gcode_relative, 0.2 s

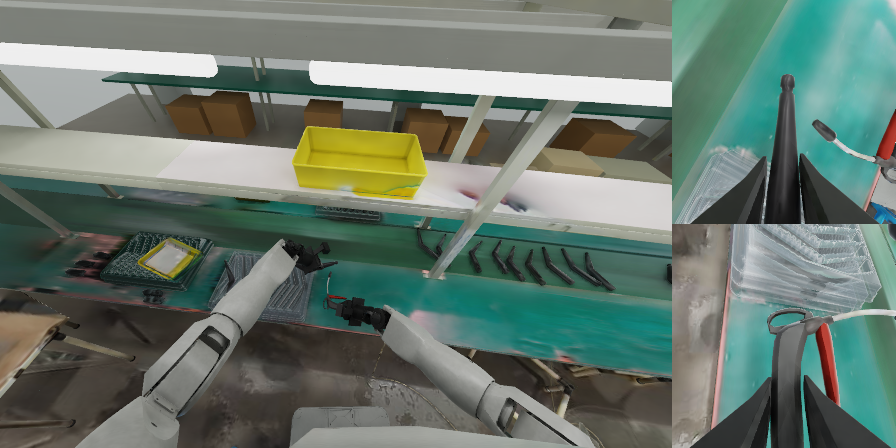R 488 10 121, 42 64 -64, 89 -18 41, 27. L 645 102 192, 19 -53 -82, -95 -32 -1, 27. Base. Camera 154 60 1028, 66 -3 -75, -1 -100 2

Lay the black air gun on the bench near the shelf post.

T1 G91 G1 X9.5 Y-0.9 Z6.1 A-0.3 B-0.2 C0.2 S10.4
T2 G91 G1 X0.0 Y0.0 Z0.0 A0.0 B0.0 C0.0 S9.3
